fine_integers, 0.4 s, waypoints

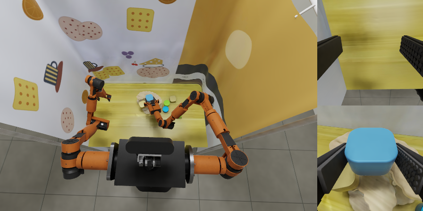R 505 56 161, 77 31 -55, 31 -95 -9, 58. L 455 405 218, 1 2 -100, -2 -100 -3, 73. Camera -14 -27 1377, 35 0 -93, 4 -100 1
50484,5569,16089,-25610,-3400,-13416,5771,45458,40512,21845,-31164,322,-92,7260

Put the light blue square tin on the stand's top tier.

53028,13406,17695,-23908,-7276,-13657,1616,45458,40511,21845,-31164,322,-92,7260
